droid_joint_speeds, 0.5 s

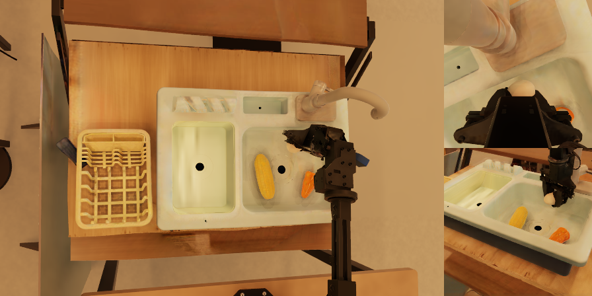R joints -8 20 -4 1 66 14, 389 -57 81, 13 -1 -99, -39 -92 -4, 32. Camera 342 260 796, 4 -22 -97, 2 -98 22

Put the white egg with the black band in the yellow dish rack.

[0.00, 0.00, 0.00, 0.00, 0.00, 0.00, 0.50]
